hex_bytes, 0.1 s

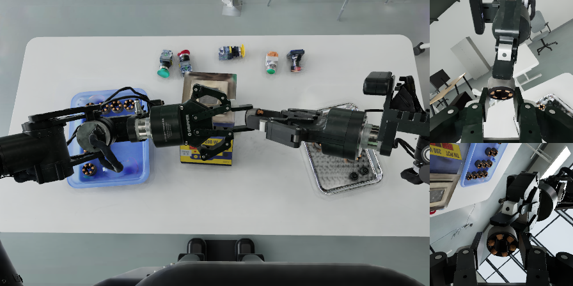R 64 517 194, -86 38 32, -50 -71 -50, 44. L 43 527 200, 99 0 10, 9 54 -84, 33. Camera 859, -2 96 28, 100 3 0

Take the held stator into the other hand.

8027F57C380C883802797800800800800800800C02
